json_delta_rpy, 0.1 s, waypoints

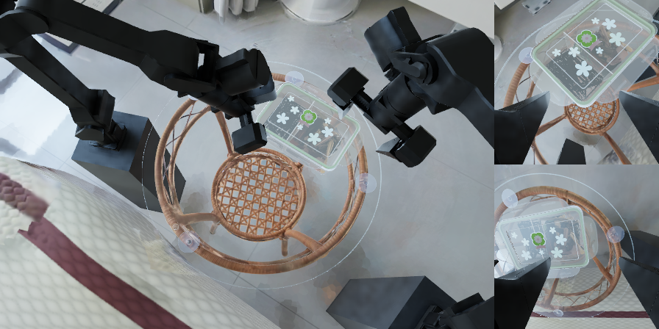R 221 -87 157, 2 13 -99, -22 -97 -13, 85. L 184 104 94, 37 -41 -83, -75 -66 -1, 86. Camera -114 -41 721, 29 17 -94, 51 -86 0

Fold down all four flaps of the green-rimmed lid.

{"right": {"position": {"x": 45.3, "y": 9.2, "z": -41.6}, "rotation": {"roll": -3.0, "pitch": 8.2, "yaw": -25.8}, "grip": 1.00}, "left": {"position": {"x": 0.3, "y": 0.0, "z": 0.5}, "rotation": {"roll": -0.2, "pitch": 0.1, "yaw": 0.0}}}
